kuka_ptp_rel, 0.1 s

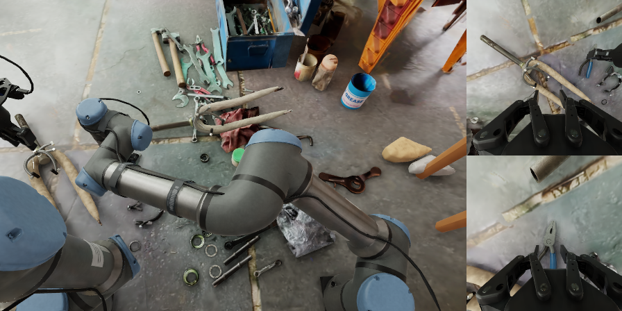R joints -23 -149 -46 -75 90 88, 456 335 -3, 0 0 -100, -38 -93 0, 50. L joints -51 -87 -111 -72 90 54, 427 570 181, -1 0 -100, -26 -97 1, 48. Camera 12 -6 880, 47 -4 -88, -2 -100 4

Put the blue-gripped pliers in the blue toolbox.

R: PTP_REL {A1 0.00, A2 -0.04, A3 -0.11, A4 0.16, A5 0.00, A6 0.00}
R: GRIP(50.1)
